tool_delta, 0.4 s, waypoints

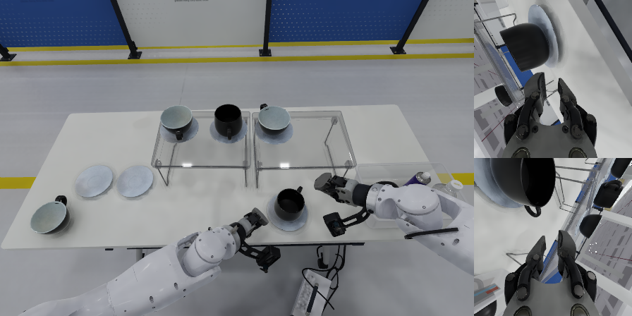R 231 638 346, -61 57 56, -49 -82 30, 22. L 56 727 278, 60 57 57, -49 82 -30, 22. Camera 780, -2 82 57, 100 2 0

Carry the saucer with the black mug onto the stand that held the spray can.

R526454503501500500499 L506509500499500500501
